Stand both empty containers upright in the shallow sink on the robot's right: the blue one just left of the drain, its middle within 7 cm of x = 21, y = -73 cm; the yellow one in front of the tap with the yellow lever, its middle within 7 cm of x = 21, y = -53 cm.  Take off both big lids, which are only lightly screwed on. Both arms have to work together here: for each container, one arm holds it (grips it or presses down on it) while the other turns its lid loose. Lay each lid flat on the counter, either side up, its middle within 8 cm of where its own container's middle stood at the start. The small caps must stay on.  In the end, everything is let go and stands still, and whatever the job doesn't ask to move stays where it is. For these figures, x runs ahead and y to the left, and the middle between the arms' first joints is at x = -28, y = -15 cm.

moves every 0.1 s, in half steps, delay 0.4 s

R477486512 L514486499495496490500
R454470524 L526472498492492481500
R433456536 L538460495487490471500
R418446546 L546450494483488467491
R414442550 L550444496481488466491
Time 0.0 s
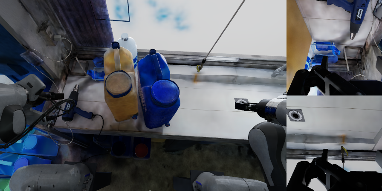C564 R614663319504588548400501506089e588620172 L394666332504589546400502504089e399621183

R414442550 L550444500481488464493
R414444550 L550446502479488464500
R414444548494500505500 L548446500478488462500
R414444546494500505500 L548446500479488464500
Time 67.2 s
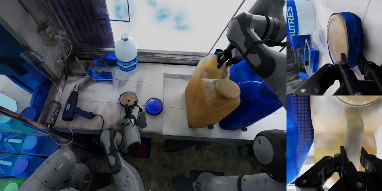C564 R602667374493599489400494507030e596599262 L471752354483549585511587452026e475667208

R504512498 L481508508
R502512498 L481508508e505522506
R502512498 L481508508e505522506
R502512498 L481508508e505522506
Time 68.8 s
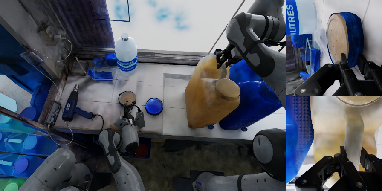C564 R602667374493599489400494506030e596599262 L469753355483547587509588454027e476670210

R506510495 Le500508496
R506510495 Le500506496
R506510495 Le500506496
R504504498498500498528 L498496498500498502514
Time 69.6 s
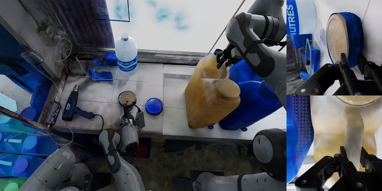C564 R602668374493599489400494506030e596599263 L469753355483547587509588454027e476670210

R494418497 L511446441
R493386493506502499500 L509406441
R493370489510502499500 L505372447e420456391
R492386477518502496500 L500366450e414452397
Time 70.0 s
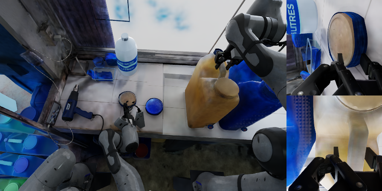C564 R603669373494599487400495506056e596600263 L469753355483546587510589455038e475670208

R491410469524502494500 L496382450
R491434463524502494500 L494406452494498501500
R489454463524504494500 L490426459494498499500
R487472471520504496500 L487444467494498501500
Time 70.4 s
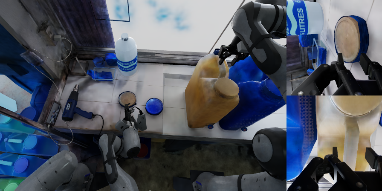C564 R603656372494599488400495506057e596599262 L472742349483545588508589456038e468669197

R488480473522504496500 L486464475494498501500
R488484475522504496500 L486478481494498501500
R488484477522504496500 L489486485494498503500
R488484475522506496500 L489490487494498503500
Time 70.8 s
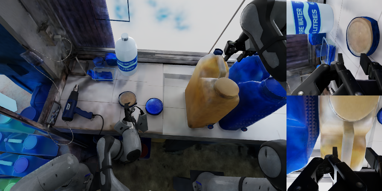C564 R603646368497600496400497505057e596596254 L473729344484544588509590457038e459666187

R488484477522506496500 L491490487494498503500
R488484477520506496500 L493488487494498501500
R488484479520506496500 L493488487494500501500
R488486481518506498500 L493488487
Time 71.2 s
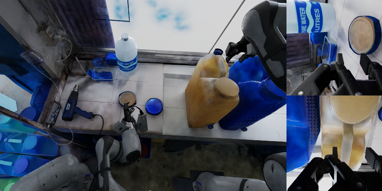C564 R603643365499600503400499504057e595595246 L472727344483545588509590456038e457666185

R489490487516504499500 L493488487e483486487
R491494491512504499500 L493488487e483486487
R492496497510504499500 L493488487
R490498501510504501500 L495488486
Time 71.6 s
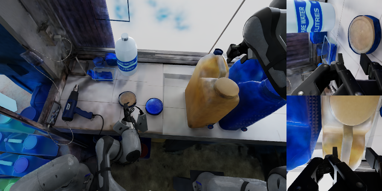C564 R603641363500600507400500505057e594594240 L472727344483545588509589456038e457666185

R490496503510504501500 L497490486
R490496501510504501500 L497490486
R490494501510504501500 L497490486
R490494501510504501500 L497490486
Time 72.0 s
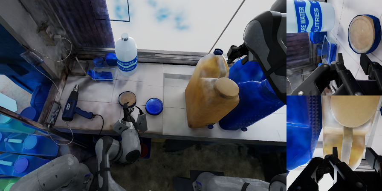C564 R603641361501600509400501505057e594593237 L472727344483545588509589456038e457666185

R490492501510504501500 L497490486
R490492501510504501500 L497488486
R490494497508504501500 L495490490
R490496499506504501500 L493494493
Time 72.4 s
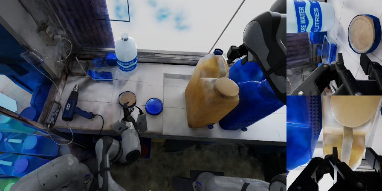C564 R603641362501600509400501505057e594593237 L472727344483545588509589456038e457666185

R490496499506504501500 L494498497
R490496501506504501500 L494500499
R490496501506504501500 L496500498
R490496501506504501500 L496500498
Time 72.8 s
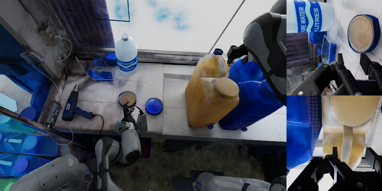C564 R603641362501599511400501505057e594593236 L472726342483546587509589455038e455665184

R490496501506504501500
R490498499
R494498499
R496500498
hold
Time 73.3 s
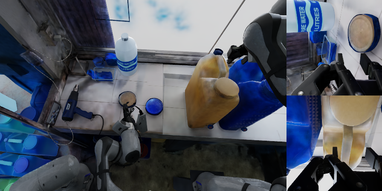C564 R603641362501599512400501506057e594593236 L472726342483546587509589455038e455665183

hold
hold
hold
hold
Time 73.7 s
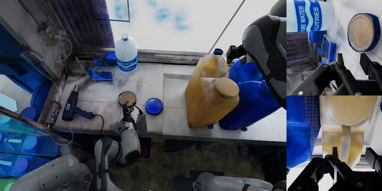C564 R602640361501599514400500507057e594593234 L471726342483547587509588454038e455664183

hold
hold
hold
hold
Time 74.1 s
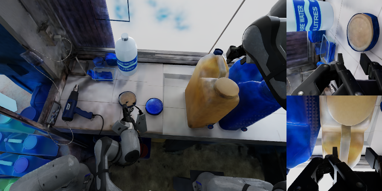C564 R601640362501599514400500507057e594593234 L471726342483547586509588454038e455664184

hold
hold
hold
hold
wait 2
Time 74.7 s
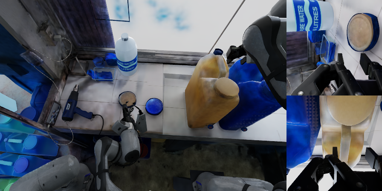C564 R602640361501599514400500507057e594593234 L471726342483547586509588454038e455664184

hold
hold
hold
hold
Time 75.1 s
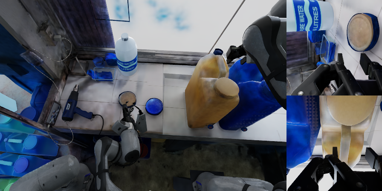C564 R602640362501599514400500507057e594593234 L471726342483547586509588454038e455664184

done
